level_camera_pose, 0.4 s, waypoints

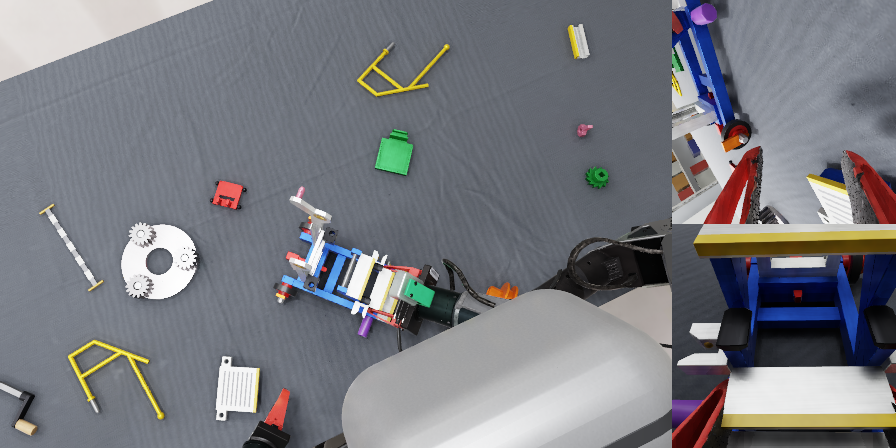R 80 874 92, -81 49 31, 37 1 93, 72. L -94 862 -96, 23 68 69, -40 72 -57, 40. Camera 923, 0 97 23, 100 0 0
R520719273419549531537501593072 L477716226523568569460572443040

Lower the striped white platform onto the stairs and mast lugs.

R520719273419550531537502593032 L470715222521573565443563447040
